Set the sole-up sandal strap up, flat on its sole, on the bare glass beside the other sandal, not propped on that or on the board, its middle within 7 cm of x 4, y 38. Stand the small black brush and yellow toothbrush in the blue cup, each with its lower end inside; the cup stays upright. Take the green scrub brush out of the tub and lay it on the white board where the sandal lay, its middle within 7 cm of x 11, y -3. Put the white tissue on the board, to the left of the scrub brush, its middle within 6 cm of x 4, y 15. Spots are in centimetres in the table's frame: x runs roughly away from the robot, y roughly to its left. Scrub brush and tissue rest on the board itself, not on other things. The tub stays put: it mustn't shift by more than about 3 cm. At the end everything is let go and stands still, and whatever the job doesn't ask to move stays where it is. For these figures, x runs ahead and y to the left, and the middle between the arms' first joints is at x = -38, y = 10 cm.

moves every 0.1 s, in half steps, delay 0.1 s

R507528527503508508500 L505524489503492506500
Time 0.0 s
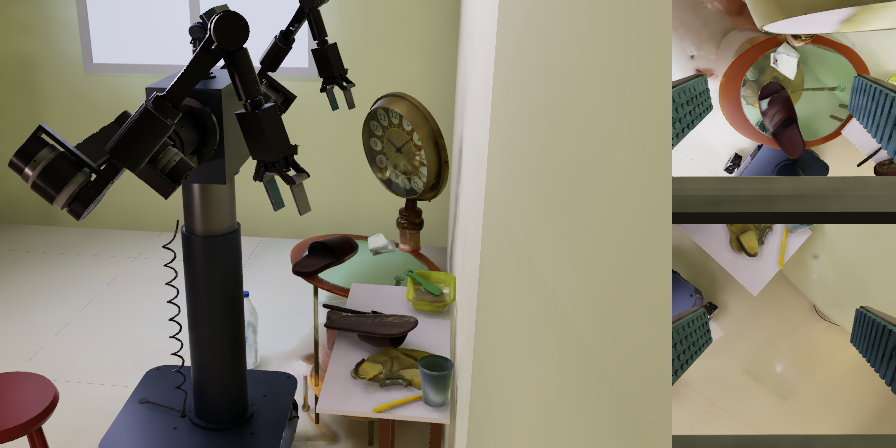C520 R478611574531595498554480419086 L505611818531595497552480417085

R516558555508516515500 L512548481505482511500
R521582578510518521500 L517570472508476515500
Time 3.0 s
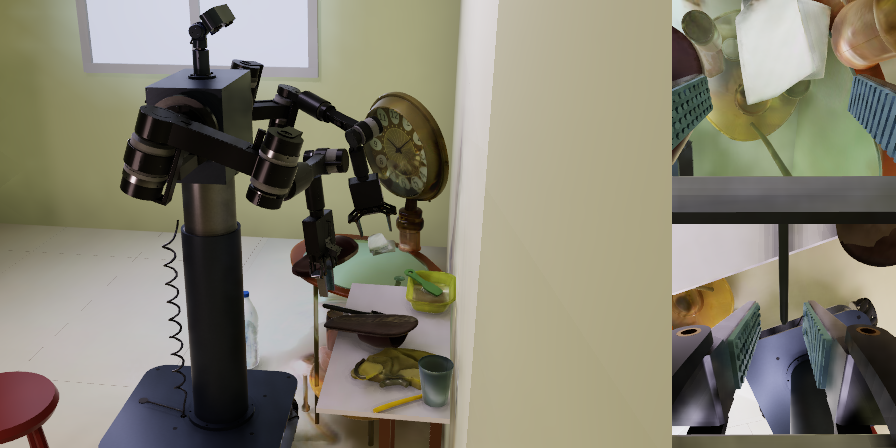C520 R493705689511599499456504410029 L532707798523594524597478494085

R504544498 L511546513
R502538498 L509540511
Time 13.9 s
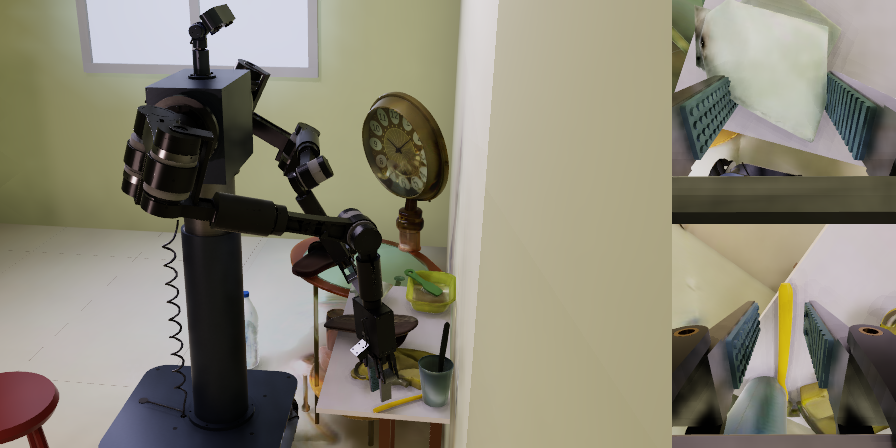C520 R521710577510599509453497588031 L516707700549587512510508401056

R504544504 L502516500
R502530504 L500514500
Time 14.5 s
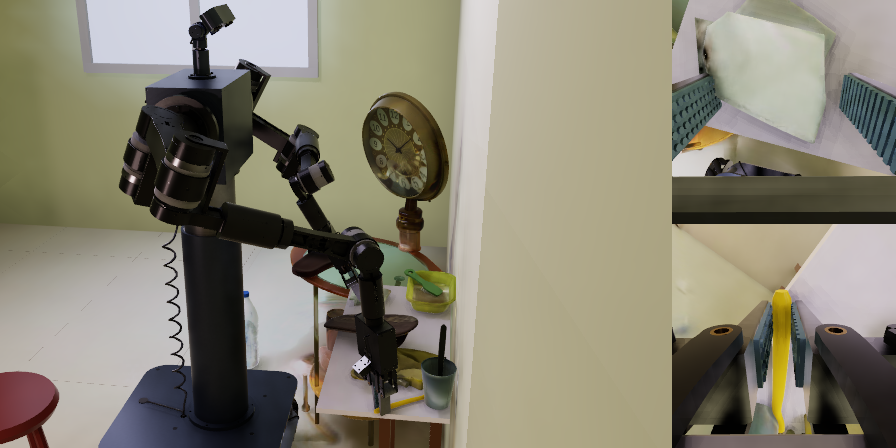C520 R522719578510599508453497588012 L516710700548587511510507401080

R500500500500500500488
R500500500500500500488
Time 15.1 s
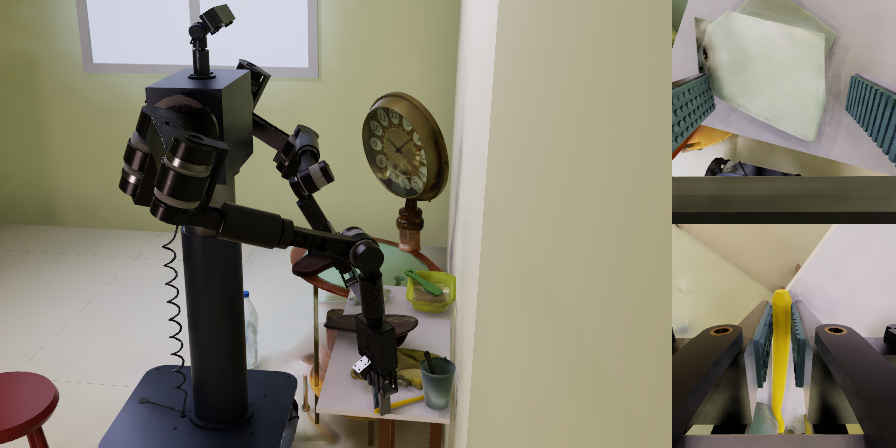C520 R522719578510599508453497588012 L516710700548587511510507401083

hold
R497482506 L486468498
R495462513 L471436495498502498500
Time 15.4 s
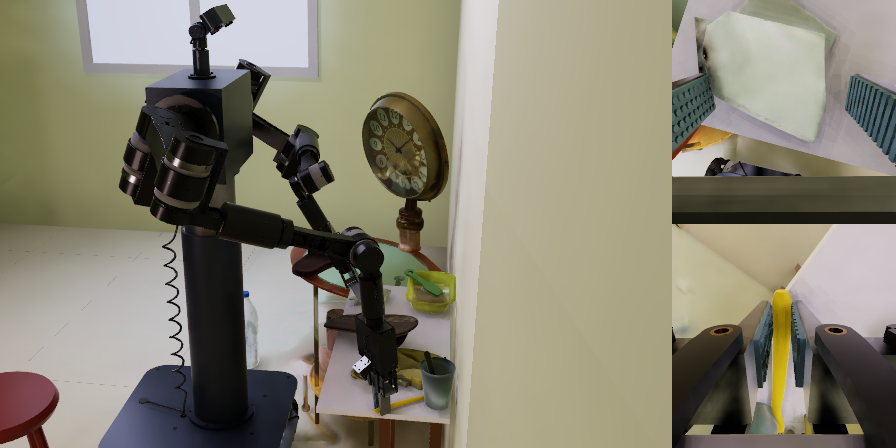C520 R522719578510599508453497588012 L516709700548587511510507401083

R490438523508506501490 L471434493496500500500
R485420530515514504490 L475444493496496504500
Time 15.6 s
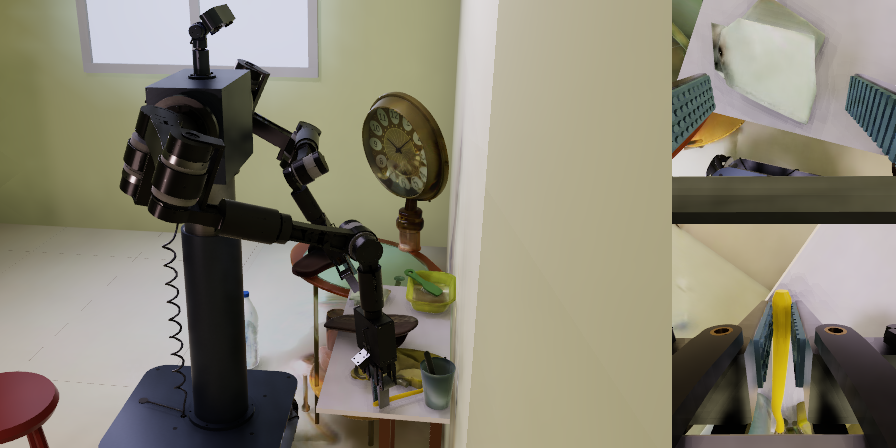C520 R521714580510599509454496589012 L512702699548587510509506401083

R483408544525524507490 L487466493493488507500
R480402557533532508490 L493484495491482511500
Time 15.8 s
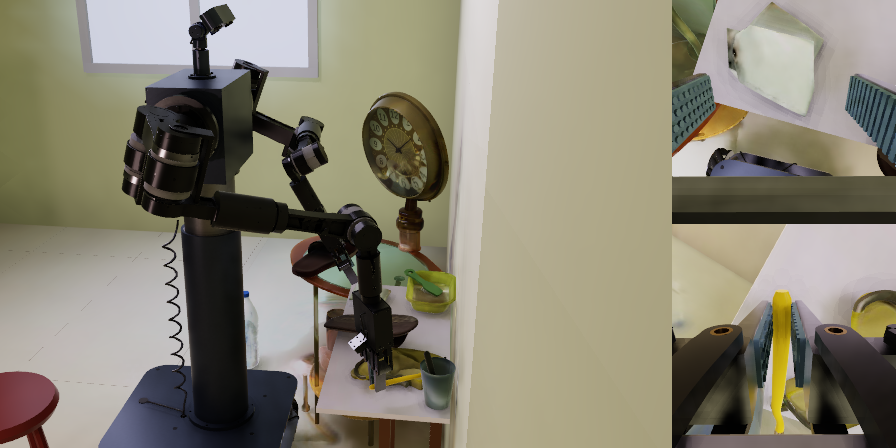C520 R519705584508598516460489591012 L510697699546588510513505401083

R484398556538540512490 L497498490483468524500
R490398553540544514490 L502504486473452533500
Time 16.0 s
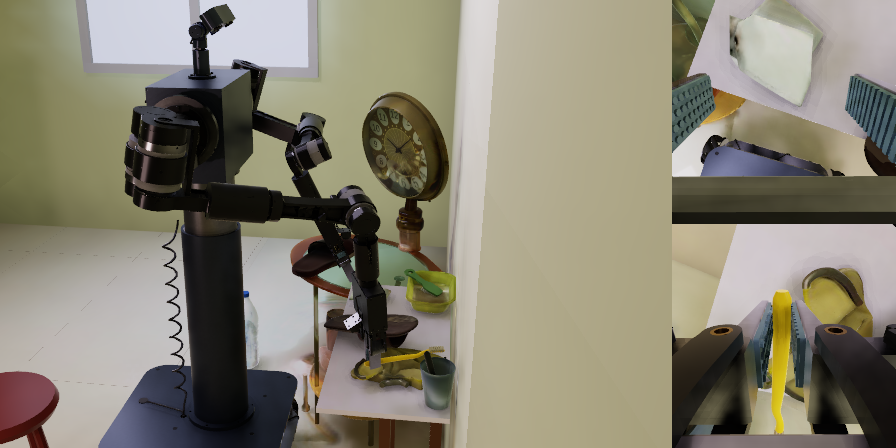C520 R517695591507596527474475593012 L508697698539592509521501402083

R497406547540548518490 L504504481470444540460
R504412536539550522490 L503502475469440544460
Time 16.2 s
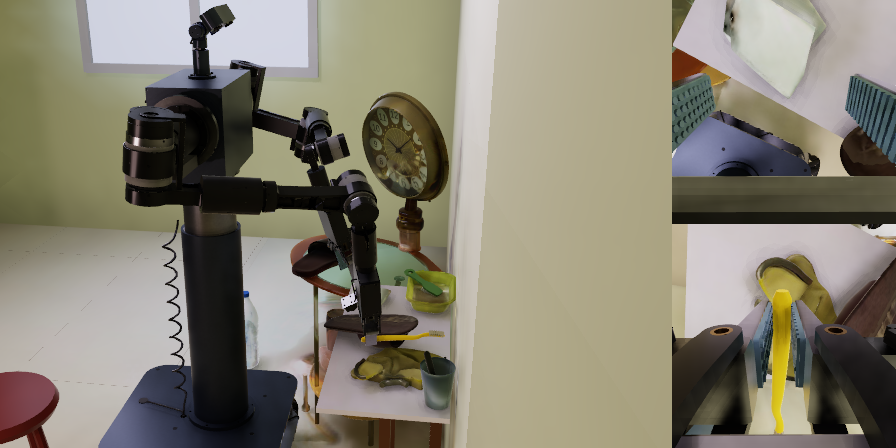C520 R516685597507591540492461592012 L508697696525597506539495408079

R511422527539552528490 L505502473469438546468
R516430520540552530490 L505502473471440545488
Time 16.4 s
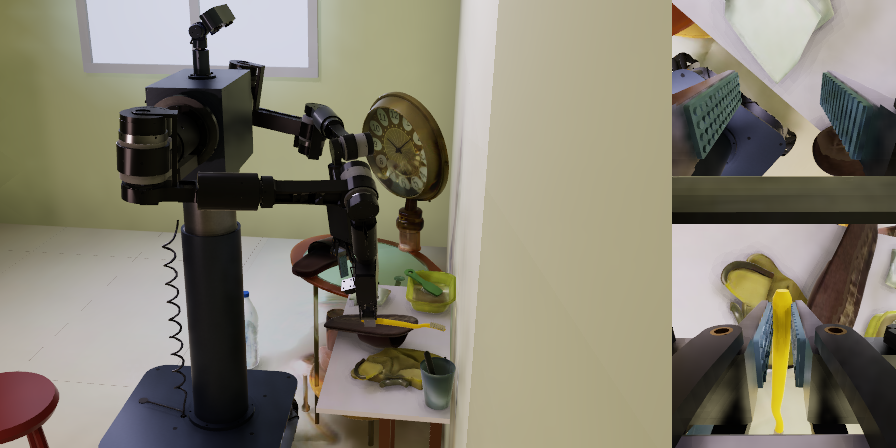C520 R516676600508585551514448584012 L508698693508600498560494420045

R528436515540552532490 L505500471471440545505
R533438510542552534490 L507500469471438547500
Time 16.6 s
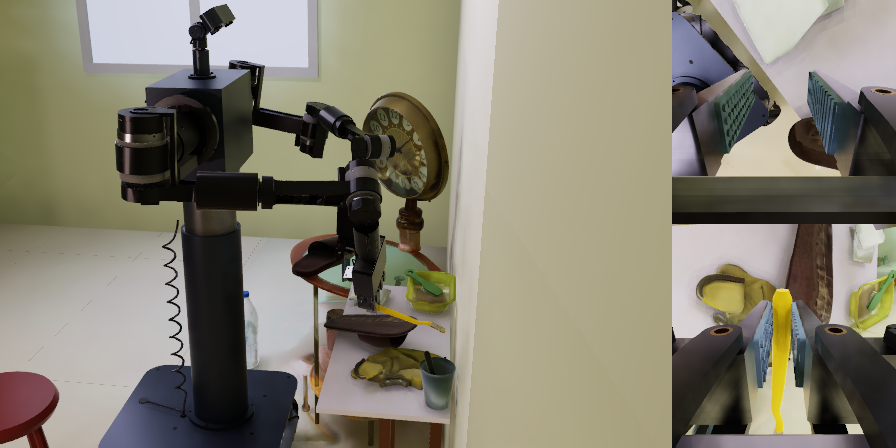C520 R519669601510578562537440571012 L509697690493599487577497436039

R543444505542550534490 L509502469471440549500
R550446499542548534490 L508502467471440549500
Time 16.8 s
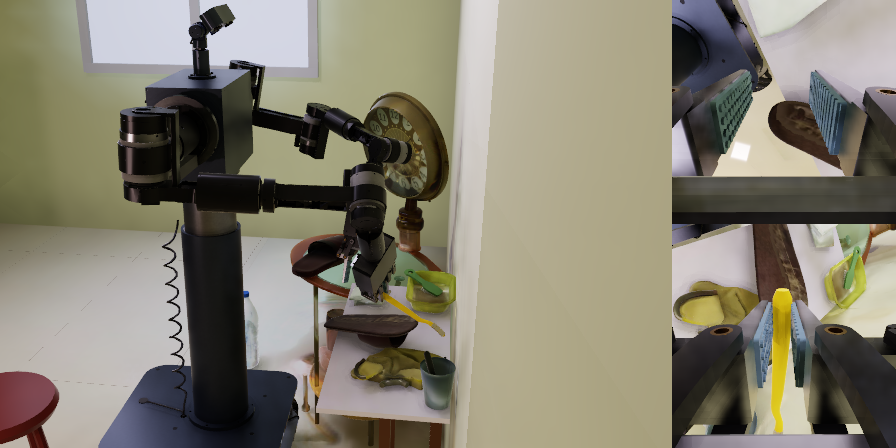C520 R523662602514569571557436552012 L509697686480594474589506455040

R556452494544548535490 L510502467473440551500
R559456489546548537490 L513502468473442551500
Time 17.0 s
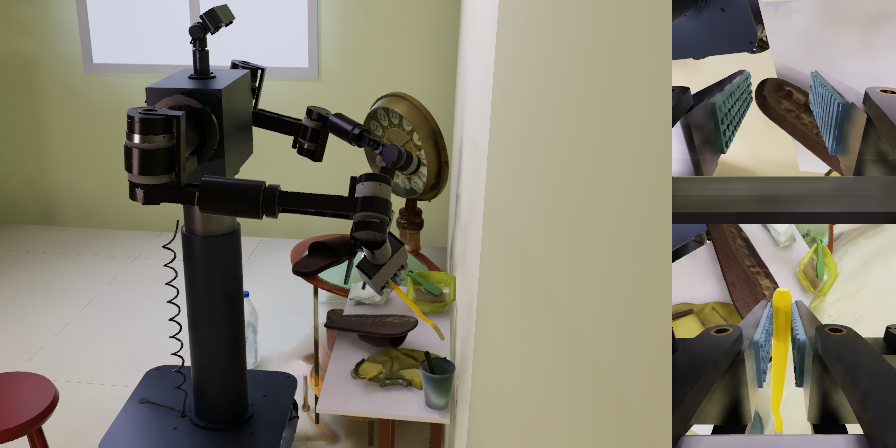C520 R528657602519559578573438529012 L510697682470586459594520474040

R561466485544546537490 L515504468474442553500
R560474479542544538490 L517506468474442553500
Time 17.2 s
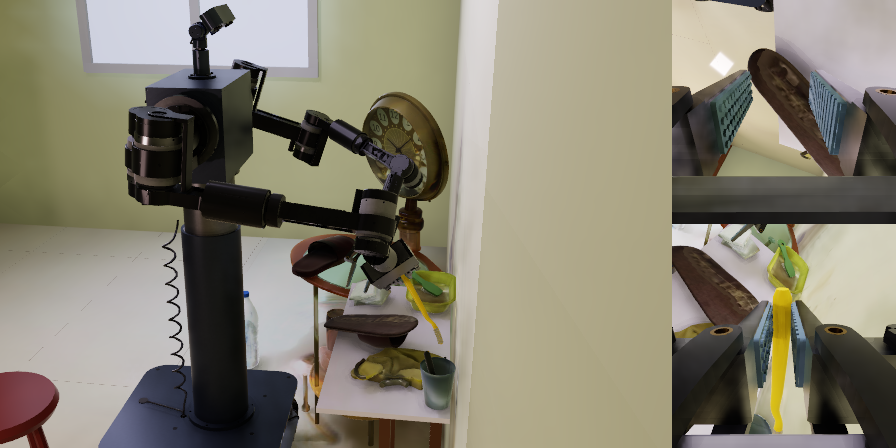C520 R535652600526548584584447505012 L511697678465575444593537492040

R560486475543542542490 L521508470474442553500
R557494472545542543490 L525510471476444555500
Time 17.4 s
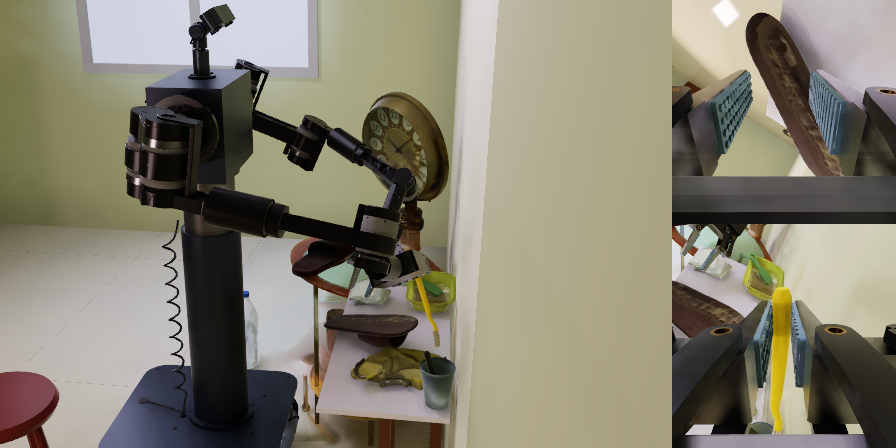C520 R541650598533539586590461483012 L513697675465561429584554506040

R546500475538534536490 L526514477479452549500
R538504476529528529490 L522514479482460540500
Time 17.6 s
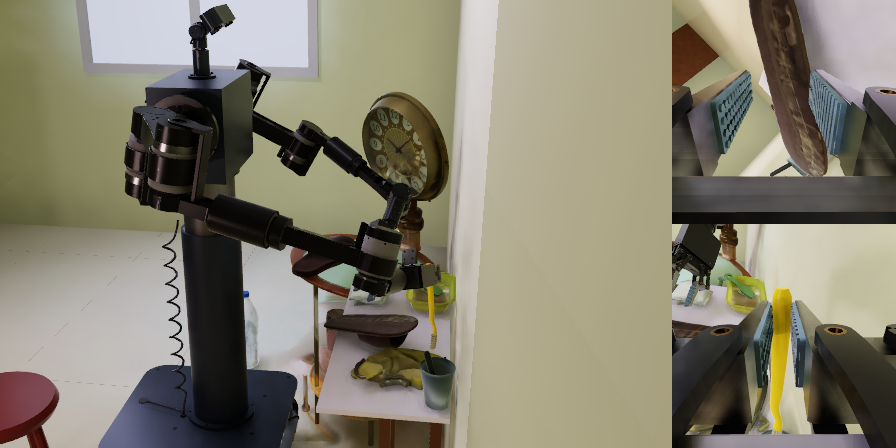C520 R547649595540531586591480465012 L516698672470548418569571516040

R521502490516514514490 L511508491490478521500
R504502498 L502504498497494506500
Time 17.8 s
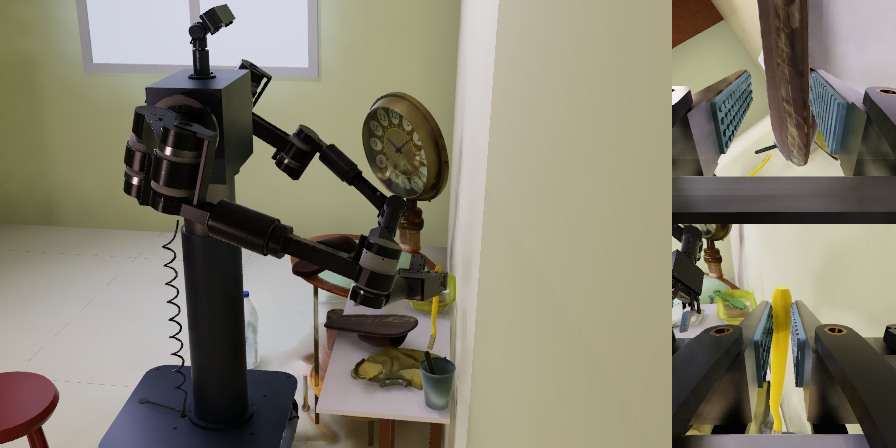C520 R550649593545527585589491455012 L518700670475540412557579520040

hold
hold
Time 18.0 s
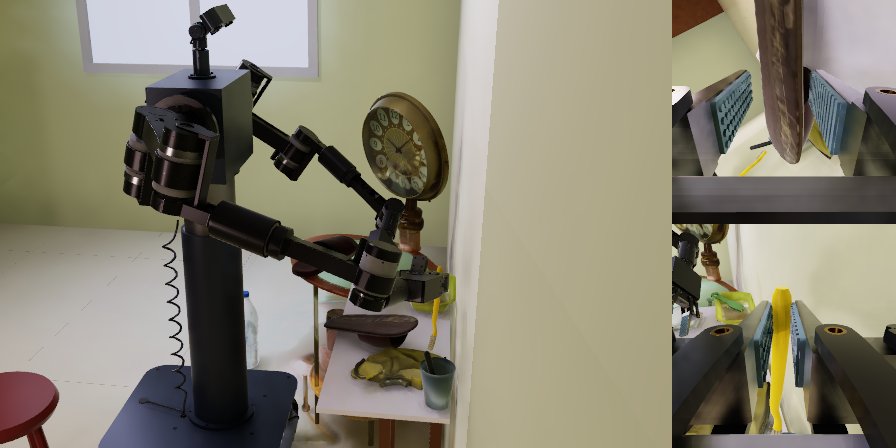C520 R551650592546527585589492455012 L519700670476540411556580521040

hold
hold
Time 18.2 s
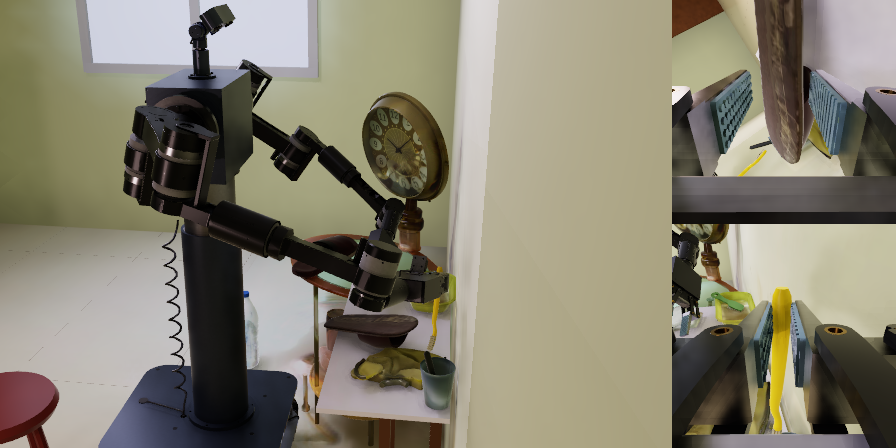C520 R551650592546527585589492455012 L519700670476539411556581521040

R499514494500500498490 L500512484502500498500
R499528490499500494490 L498526468503498494500
R497542494 L491528459504498496500
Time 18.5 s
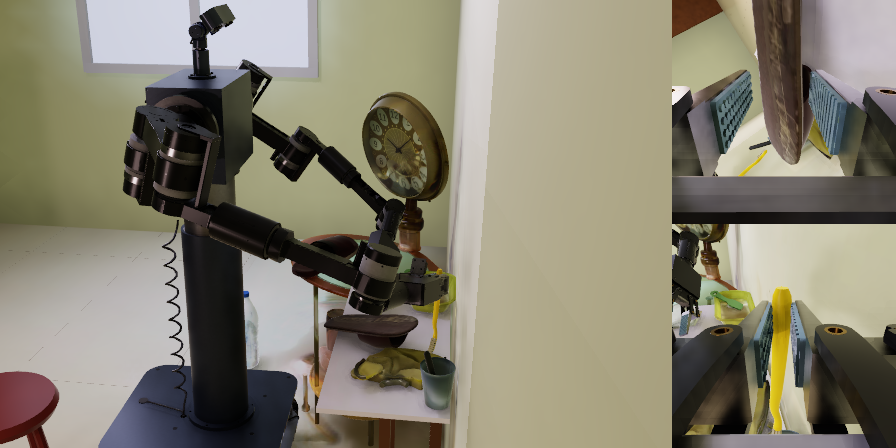C520 R551651592546526585589491455012 L519701668477540412557580521040

R498550498500500498490 L489526459
R498554500 L490520465
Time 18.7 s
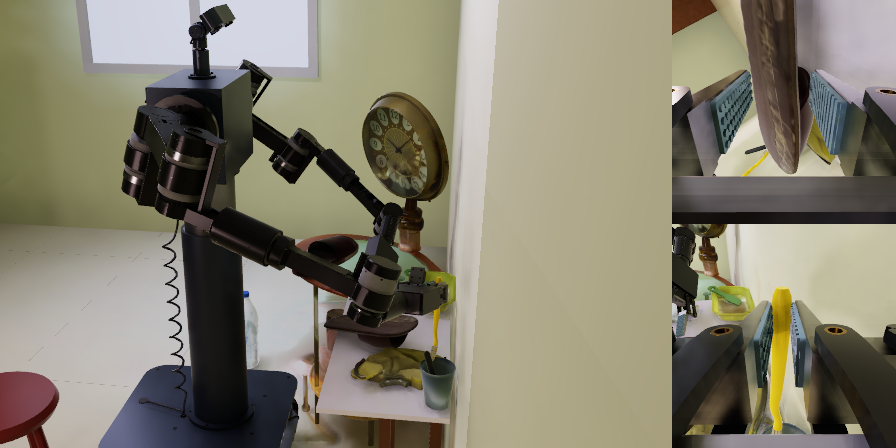C520 R550656591547526585588489455012 L519704664478542412558579523040

R498556500 L491516469
R500558502 L493512477
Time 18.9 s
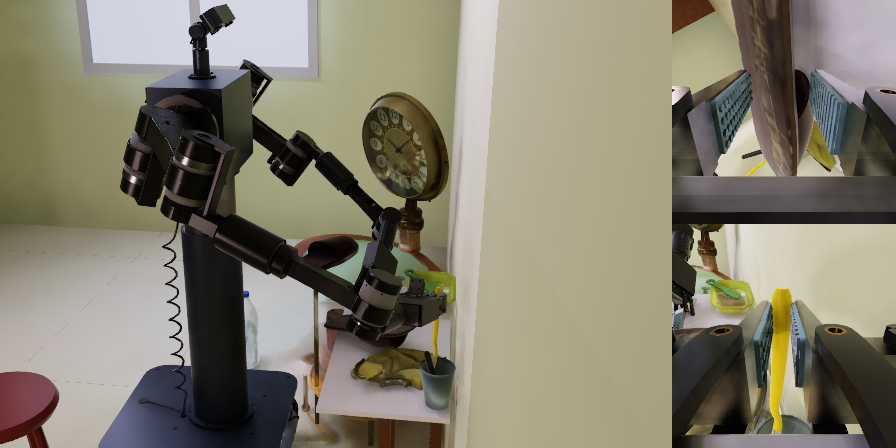C520 R550662591547526585588489455012 L518707661478542412558578523040

R500558502 L494508481
R498552504 L497504490
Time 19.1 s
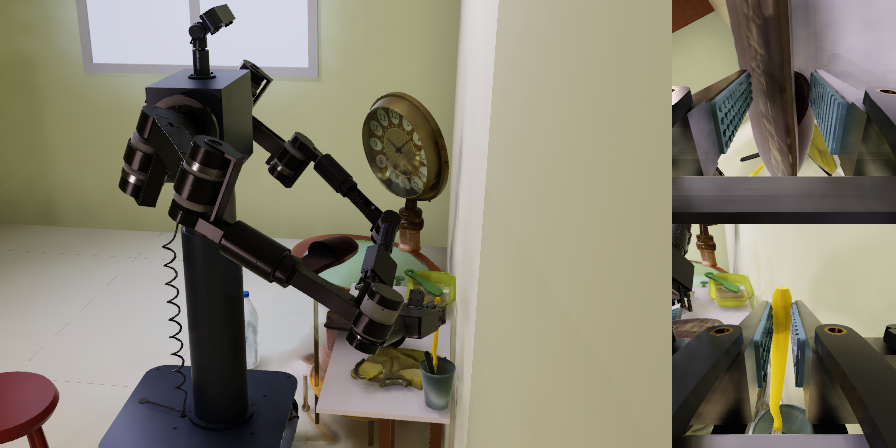C520 R550668591547526585588489455012 L518708658478542412558578523040

R498546504 L498500496
R500536502 L500498500500500498460
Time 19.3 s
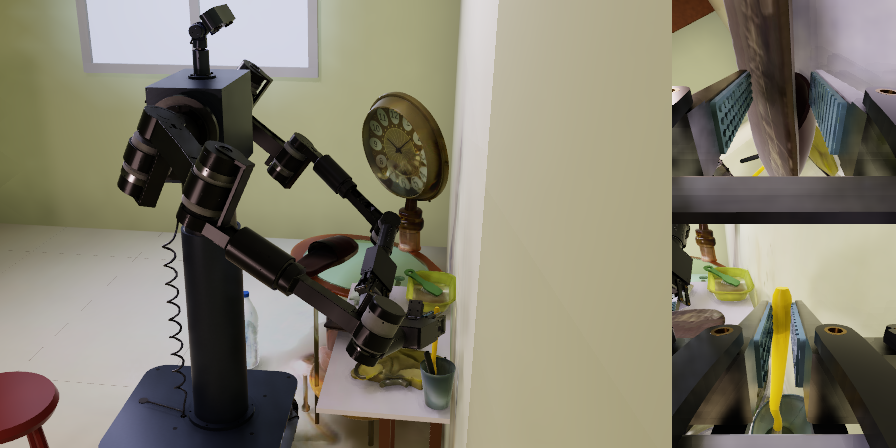C520 R550673591547526585588489455012 L517708657478542412558578523040

R500530502 L500498498500500498460
R500516502500498500516 L500492498500500500472
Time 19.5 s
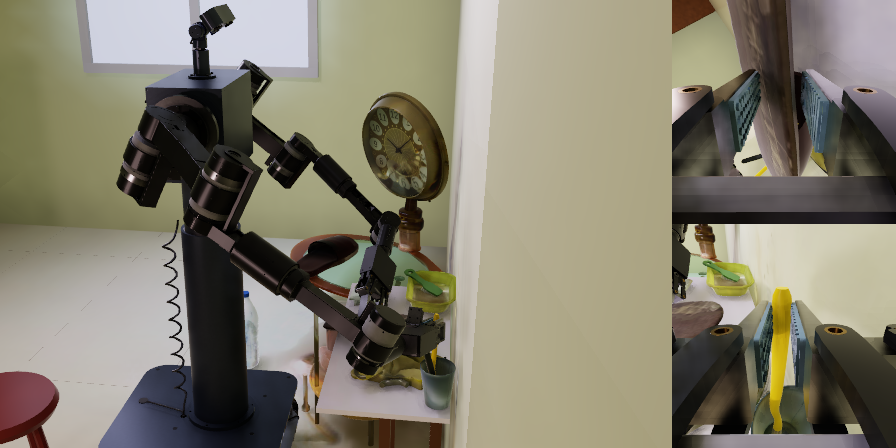C520 R550676591547526585588489455012 L516707657477541412558578522020

R500506502500498500516 L498482498500500500489
R500502502500500500515 L502492504500500500492
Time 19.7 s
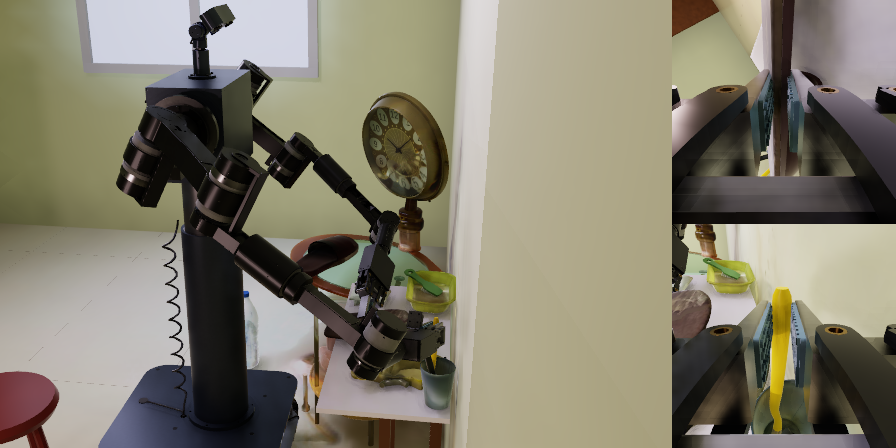C520 R550678591546526585589489455017 L515706656477541412557579521008

R500500502500500500505 L504500504500500500494
L502502502502500498494
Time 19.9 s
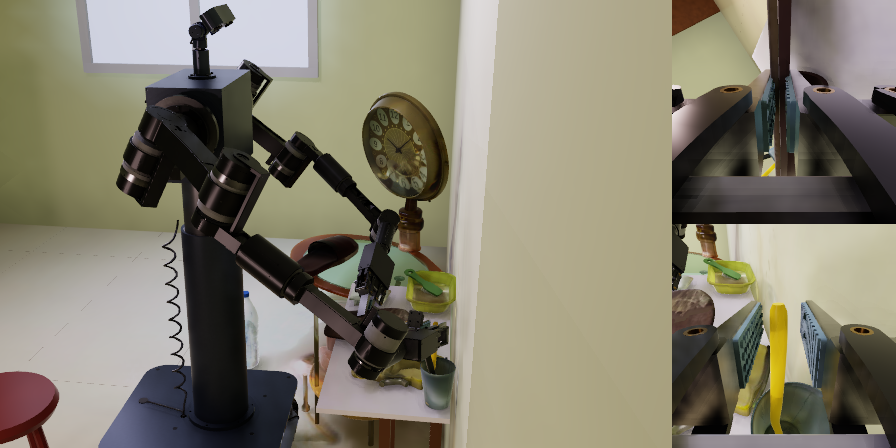C520 R550678592546526585589489456026 L515705656476541412557580521006

L502502502502500498494
hold
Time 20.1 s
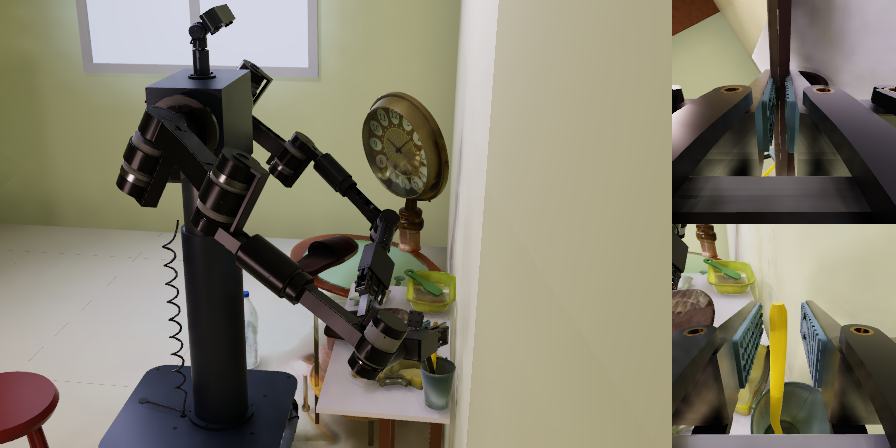C520 R550678591546526585589489455026 L515705656476541412557580522006

hold
hold
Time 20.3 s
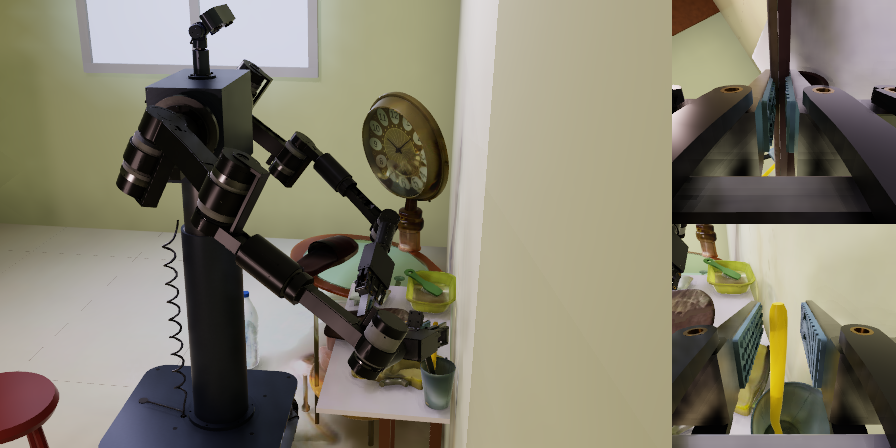C520 R550678591546526585589489455026 L515705656476541412557580522006

hold
R498478500 L502478502
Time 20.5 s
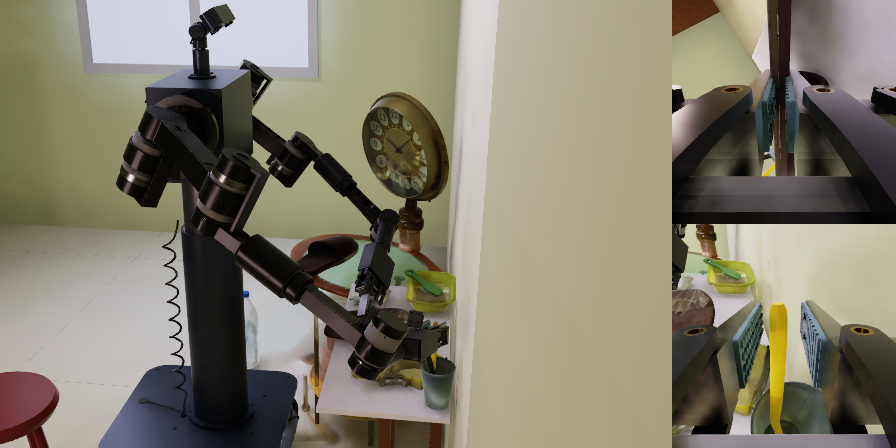C520 R550678591546526585589489455026 L515705656476541412557580522006

R496456500 L502456502
R493444495 L505438510506500495500
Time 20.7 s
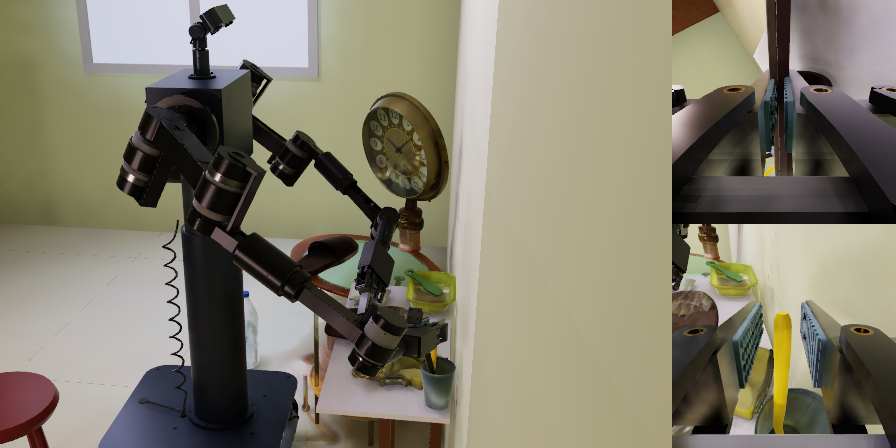C520 R550675592545525585589489456026 L516703657477542412557579523004

R490442497 L504426514512500497500
R472442485 L510438533529500493500
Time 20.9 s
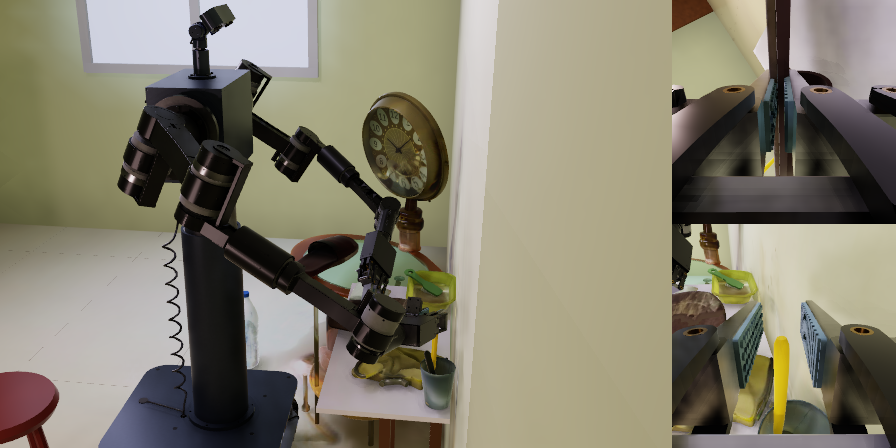C520 R549669592546525585589489456026 L516696658478545413557578526005

R457440475 L518454552543500489496
R459448472 L524454570548496483496
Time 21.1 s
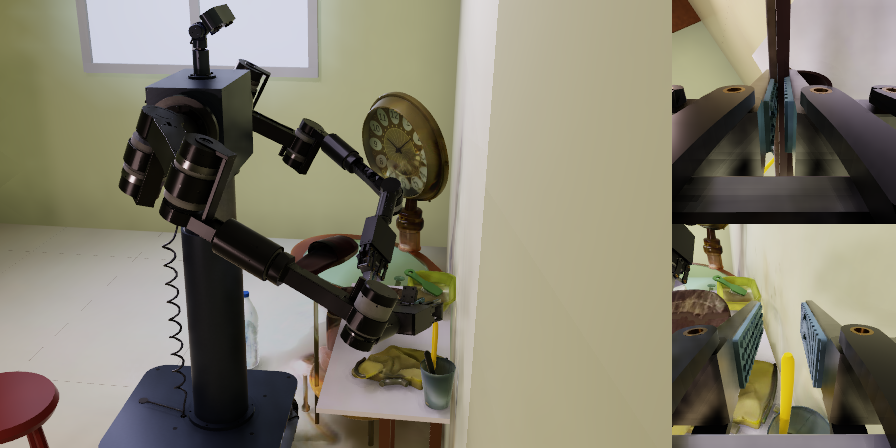C520 R545663591545525585589489456026 L517691662479556420558573536005

R463456476 L523454580552492480496
R479476488 L524452594553488474496
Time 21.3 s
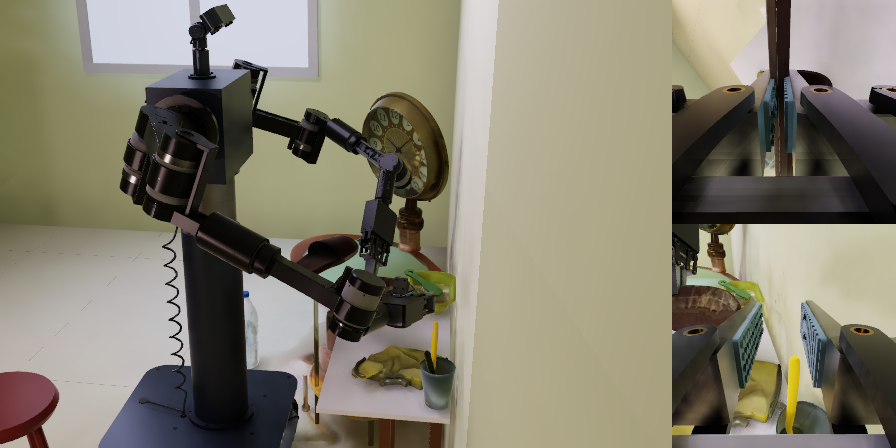C520 R541658588546525585589489456026 L519687670484571432560562551005

R493494495 L526452604555482470496
L527454614557476466496
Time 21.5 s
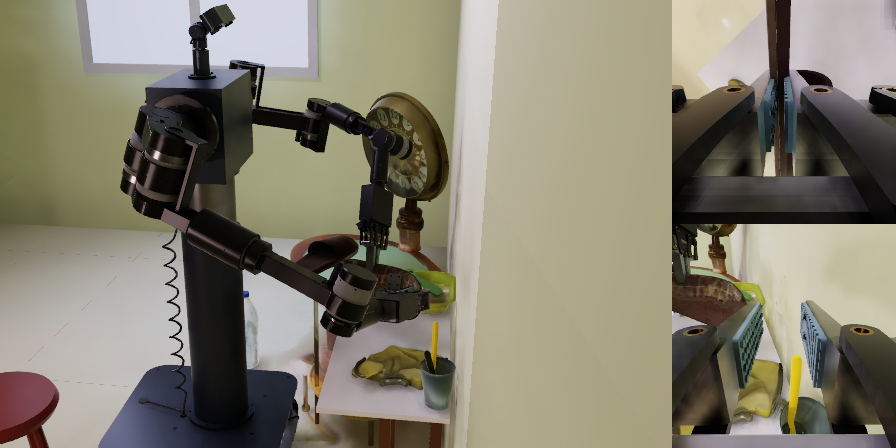C520 R539656586546526585589489455026 L521682680494585448561544566005

L523456620558472463496
L522464624556470460496
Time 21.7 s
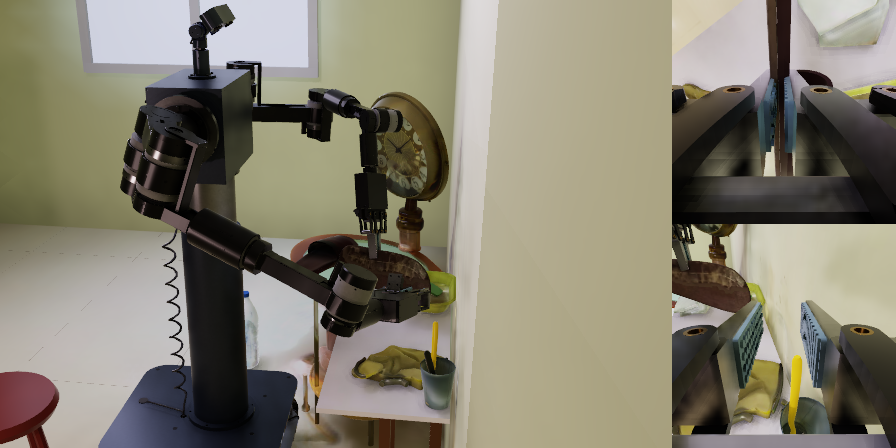C520 R539656586546526585589489455026 L525678693510594468557521579005

L520472623552470458496
L518492623548470463496
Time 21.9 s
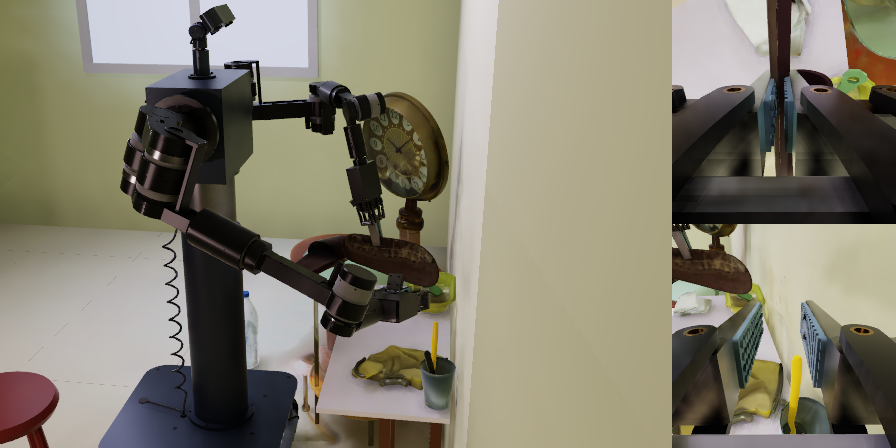C520 R539656586546526585589489455026 L527675707526596490548496588005

L513508621547468467496
L504536612542470477496
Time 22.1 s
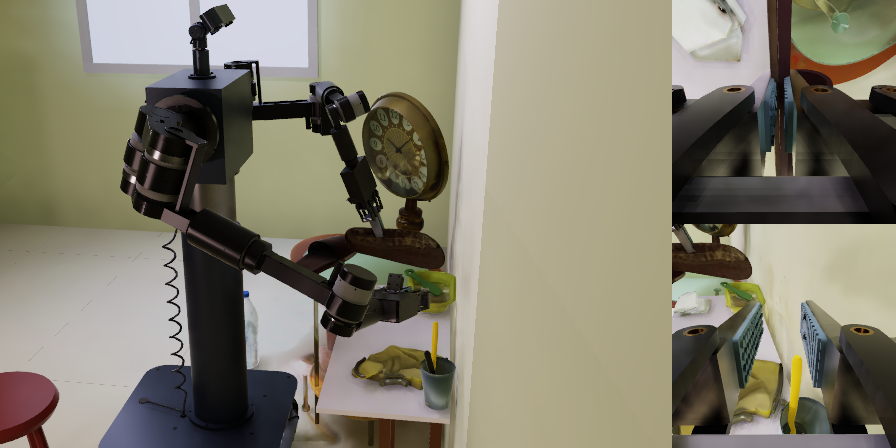C520 R539656586546526585589489455026 L529674721539591511535474590005

L501554602538474484496
L499570599533474488496
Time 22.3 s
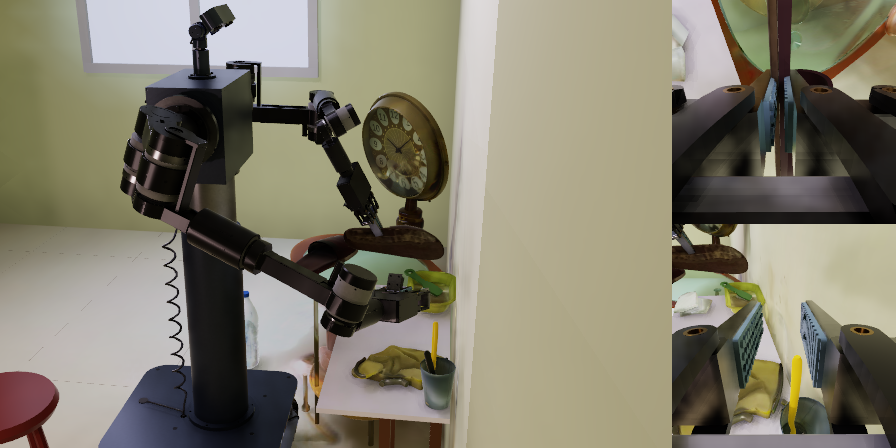C520 R539656586546526585589489455026 L529679733544585529523458588005

L494578593531476493496
L493572579526480495496
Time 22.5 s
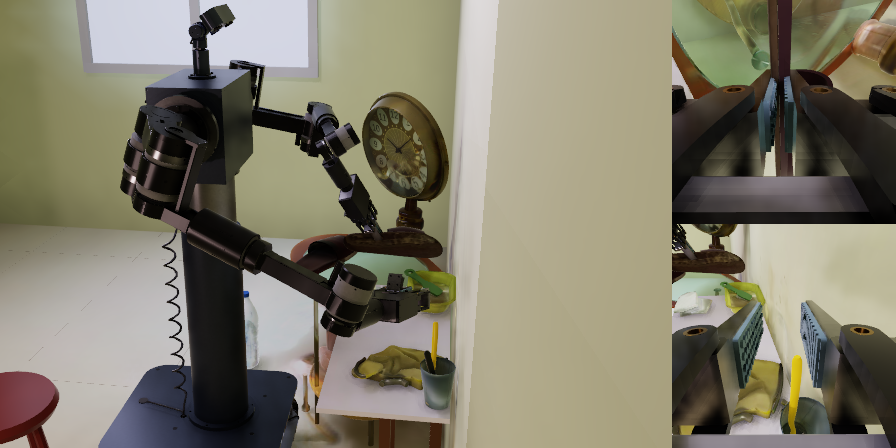C520 R539656586546526585589489455026 L530686743543579543513447584005

L493564563522484496496
L496538535512490497496
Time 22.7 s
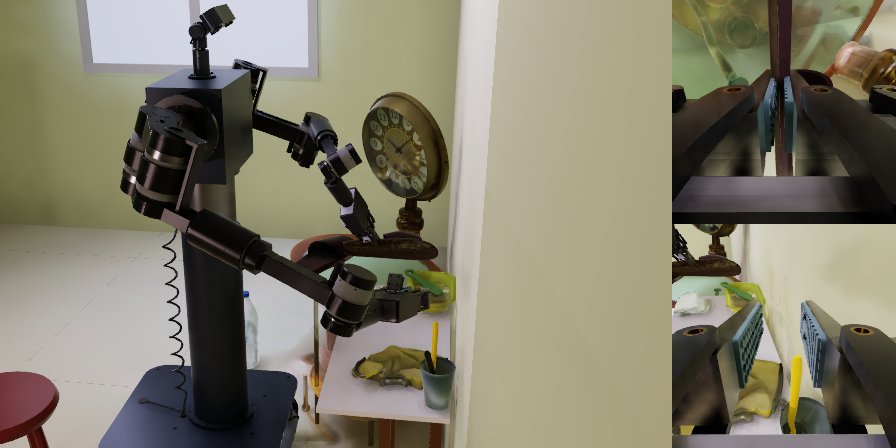C520 R539656586546526585589489455026 L529694751541574554507439579005

L499508506
hold
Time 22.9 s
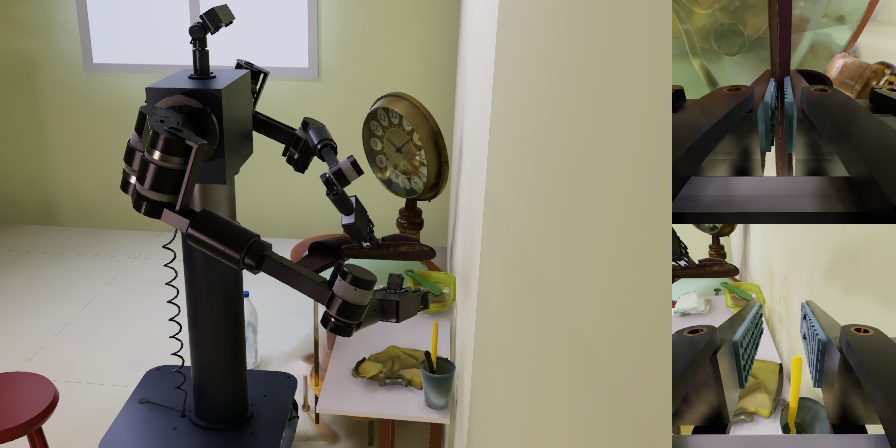C520 R539656586546526585589489455026 L528697754539572558504436577005

hold
hold
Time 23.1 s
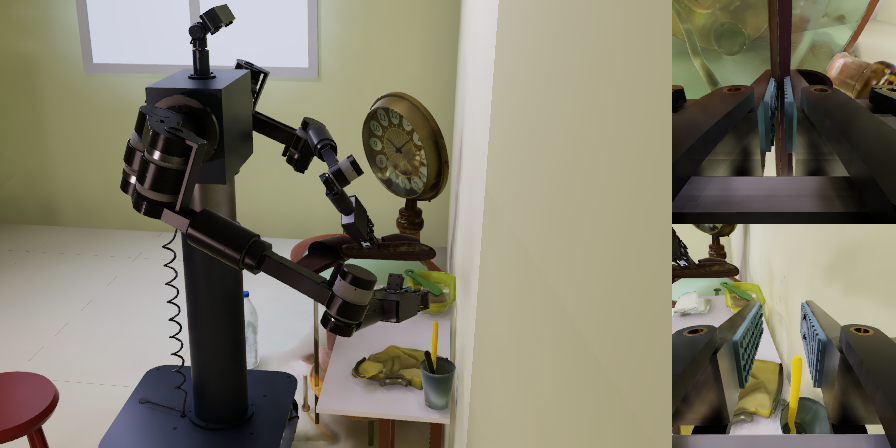C520 R539656586546526585589489455026 L528697754539572558504436577005

hold
L508518497496502498496
L511536493492504499496
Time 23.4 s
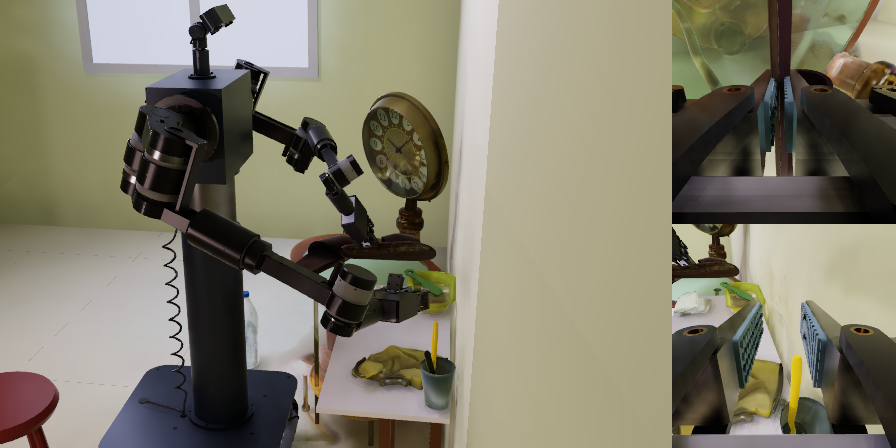C520 R539656586546526585589489455026 L529697754540572557504437577005

L508536495
L504528500
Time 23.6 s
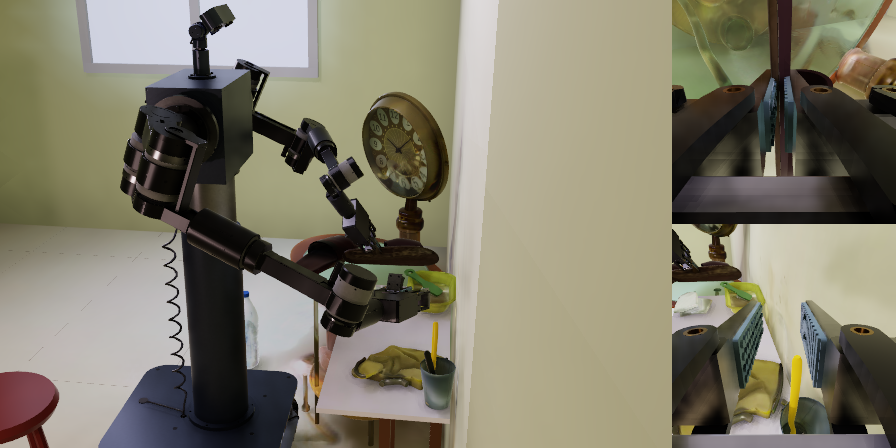C520 R539656586546526585589489455026 L530701753541573554505439579005

L502520498500500500526
L500512496500500500526
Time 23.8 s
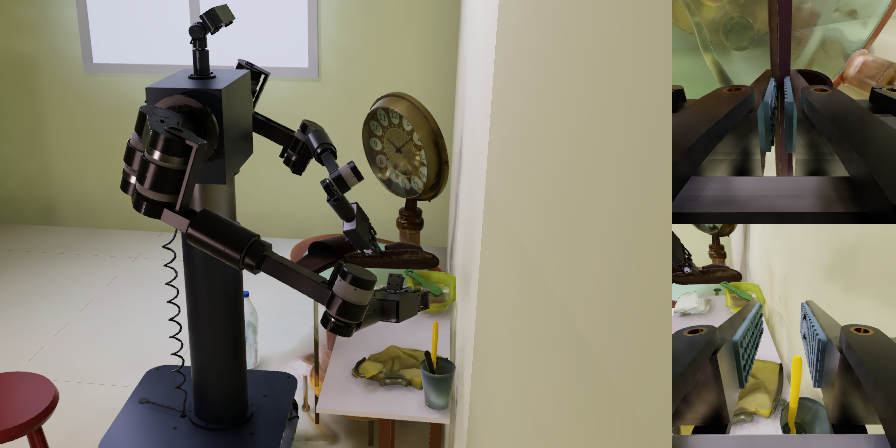C520 R539656586546526585589489455026 L530704753541573554505439579006

L498518484500500500522
L497530474500500500505
